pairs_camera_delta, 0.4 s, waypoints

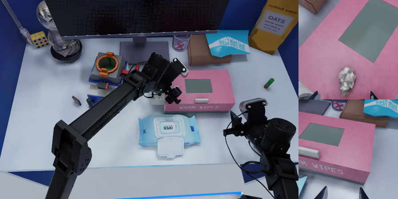R 296 44 769, -21 -54 81, 97 -19 13, 35. L 83 -47 851, 51 2 86, 59 73 -36, 55. Camera 851, 2 -46 -89

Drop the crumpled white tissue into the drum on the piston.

R: position x=+0 y=+0 z=+0 | L: position x=+13 y=+2 z=+24 rotation rx=-0.1 ry=+0.7 rz=+1.4 grip=+1
